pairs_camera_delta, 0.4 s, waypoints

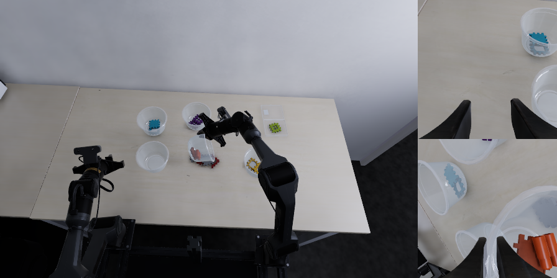R -32 -23 1040, -68 17 71, 56 74 36, 8. L -383 72 906, -13 -32 94, 99 -11 10, 36. Camera 1052, 2 -50 -87

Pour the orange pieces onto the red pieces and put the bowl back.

R: position x=+2 y=-1 z=+4 rotation rx=-9.1 ry=-14.2 rz=+14.8 grip=-4 | L: grip=+1
